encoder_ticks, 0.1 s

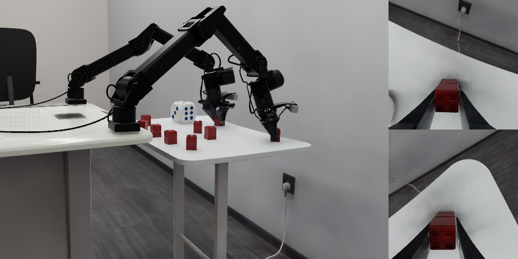R joints 10 142 107 -39 13 39, 523 -252 16, 27 -18 -95, -52 -85 2, 31. L joints -27 151 125 -49 -15 -44, 508 81 17, 30 12 -95, 31 -95 -2, 31. Camera -336 -1368 290, 44 88 -18, 89 -45 1
2165,3665,3261,1608,2201,2493,31,1736,3763,3465,1492,1872,1552,31

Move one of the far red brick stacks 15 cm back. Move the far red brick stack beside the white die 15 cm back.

2165,3663,3253,1618,2202,2493,24,1735,3760,3457,1501,1870,1559,24
